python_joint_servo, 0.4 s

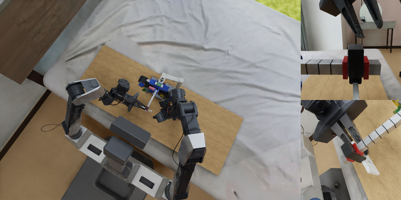R joints 38 115 -118 74 26 -24, 277 -46 316, -30 51 -80, 79 -34 -51, 25. L joints -28 109 -36 -52 -52 36, 291 33 247, 6 -97 -25, -100 -5 -3, 5. Camera 148 -81 1229, 20 11 -97, 49 -87 0
right.servo_j([0.656, 2.011, -2.063, 1.300, 0.452, -0.411])
right.gripper.move(0.025)
left.servo_j([-0.489, 1.899, -0.630, -0.904, -0.903, 0.635])
left.gripper.move(0.005)

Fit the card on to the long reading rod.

right.gripper.move(0.024)
left.servo_j([-0.488, 1.907, -0.629, -0.907, -0.902, 0.632])
left.gripper.move(0.000)
